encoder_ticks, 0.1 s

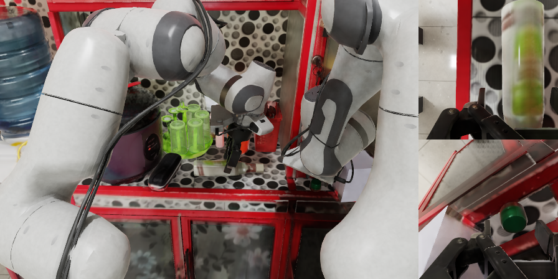R joints 17 16 -21 -144 -41 173 73, 510 -269 44, 26 -18 -95, 59 81 1, 55. L joints -24 36 -4 -100 20 124 46, 571 7 47, -3 29 -96, 100 3 -3, 76. Camera -317 -4 709, 84 6 -54, 6 -100 -2
2240,2230,1810,404,1579,4014,2877,55,1774,2459,1999,908,2272,3462,2576,76

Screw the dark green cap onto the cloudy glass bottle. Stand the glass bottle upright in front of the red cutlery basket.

2246,2272,1803,427,1574,4031,2888,56,1775,2485,2006,915,2278,3490,2563,76
